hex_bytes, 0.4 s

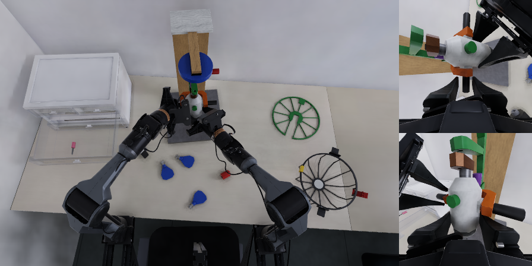R 0 837 426, -57 23 79, 82 12 56, 58. L -68 800 429, 29 67 68, 8 69 -72, 28. Camera 1088, 2 93 37, 100 -2 0

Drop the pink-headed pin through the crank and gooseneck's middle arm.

8008008008008008008596B27CA6A67D57906EA97D
